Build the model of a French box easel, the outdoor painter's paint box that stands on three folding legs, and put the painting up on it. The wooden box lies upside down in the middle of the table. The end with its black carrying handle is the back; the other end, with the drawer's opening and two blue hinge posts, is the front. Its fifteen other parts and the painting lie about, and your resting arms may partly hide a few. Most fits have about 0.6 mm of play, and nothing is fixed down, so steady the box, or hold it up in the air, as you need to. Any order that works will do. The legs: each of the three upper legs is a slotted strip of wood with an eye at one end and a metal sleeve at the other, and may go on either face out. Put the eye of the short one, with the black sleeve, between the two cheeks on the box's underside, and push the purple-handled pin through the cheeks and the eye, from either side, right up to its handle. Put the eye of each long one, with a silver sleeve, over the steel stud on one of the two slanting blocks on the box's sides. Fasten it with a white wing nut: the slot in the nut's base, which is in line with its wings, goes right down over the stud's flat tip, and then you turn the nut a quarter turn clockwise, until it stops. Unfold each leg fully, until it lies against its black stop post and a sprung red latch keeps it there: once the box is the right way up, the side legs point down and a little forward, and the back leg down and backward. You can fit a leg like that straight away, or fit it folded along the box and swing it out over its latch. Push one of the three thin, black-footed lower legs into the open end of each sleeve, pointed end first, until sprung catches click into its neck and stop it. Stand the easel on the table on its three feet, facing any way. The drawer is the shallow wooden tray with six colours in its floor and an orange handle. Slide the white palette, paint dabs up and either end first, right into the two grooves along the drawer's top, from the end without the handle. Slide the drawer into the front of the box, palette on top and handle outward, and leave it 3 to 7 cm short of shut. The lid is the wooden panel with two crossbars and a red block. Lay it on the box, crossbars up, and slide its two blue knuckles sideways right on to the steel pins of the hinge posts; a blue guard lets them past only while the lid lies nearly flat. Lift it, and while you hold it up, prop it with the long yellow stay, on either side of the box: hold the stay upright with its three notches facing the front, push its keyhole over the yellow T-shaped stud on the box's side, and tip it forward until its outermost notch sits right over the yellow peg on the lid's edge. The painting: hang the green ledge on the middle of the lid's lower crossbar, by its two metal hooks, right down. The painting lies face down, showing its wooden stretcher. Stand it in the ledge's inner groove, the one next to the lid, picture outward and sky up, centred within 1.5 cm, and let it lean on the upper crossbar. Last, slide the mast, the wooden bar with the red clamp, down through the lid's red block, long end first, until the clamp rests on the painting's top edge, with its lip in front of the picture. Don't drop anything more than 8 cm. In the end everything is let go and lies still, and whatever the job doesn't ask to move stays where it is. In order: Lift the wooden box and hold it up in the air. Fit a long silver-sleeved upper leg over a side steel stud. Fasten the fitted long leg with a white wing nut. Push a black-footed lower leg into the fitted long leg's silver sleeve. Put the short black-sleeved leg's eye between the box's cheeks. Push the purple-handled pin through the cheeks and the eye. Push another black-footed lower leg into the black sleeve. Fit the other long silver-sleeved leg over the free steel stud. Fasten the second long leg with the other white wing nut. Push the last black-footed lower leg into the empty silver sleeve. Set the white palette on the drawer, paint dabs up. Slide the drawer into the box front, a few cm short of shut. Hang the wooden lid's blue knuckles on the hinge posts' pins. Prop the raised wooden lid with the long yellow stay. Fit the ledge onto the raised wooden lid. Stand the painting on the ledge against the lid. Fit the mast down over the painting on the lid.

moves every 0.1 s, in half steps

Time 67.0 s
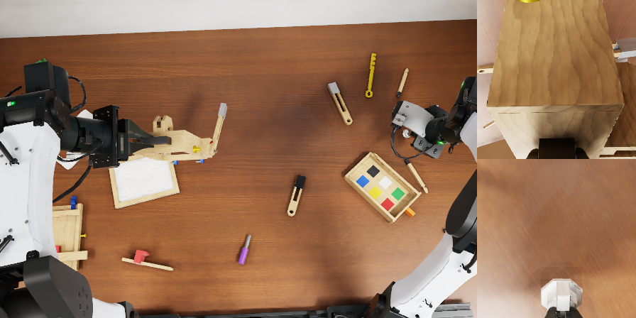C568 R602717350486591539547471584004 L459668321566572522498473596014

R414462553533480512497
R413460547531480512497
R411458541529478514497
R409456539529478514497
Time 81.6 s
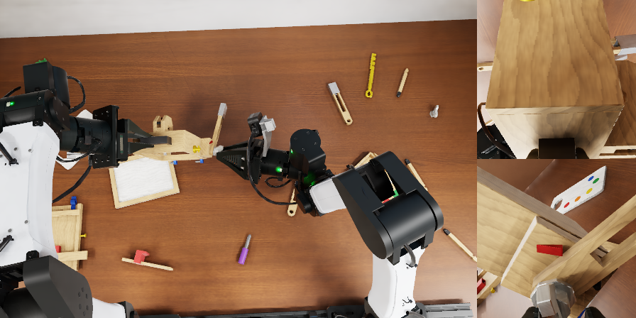C568 R489696329404512524525568569021 L460668321567571522498472596014

R500496498508496499500 L494504500
R498496496510496499500 L492504501
R498496496510496499500 L492504501
R516494495508496499500 L492504501
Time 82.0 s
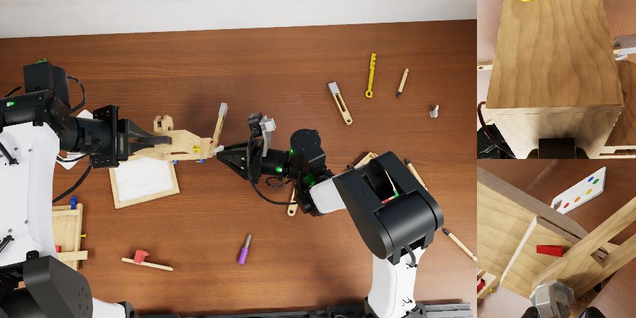C568 R489696329404512524525566570021 L460668321567571522498472596014

R530494494506498500500 L492504501
R535494491 L494504500
R527496492 L494504500
R521496490 L494504500
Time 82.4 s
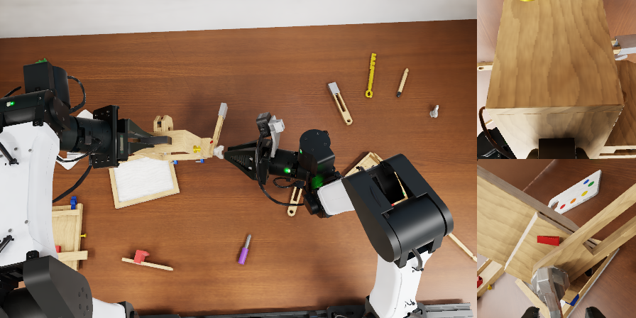C568 R494695328404512525526565571021 L460668321567571522498472596014

R519498489 L494504500
R519498489 L494502500
R519498489
R519496489
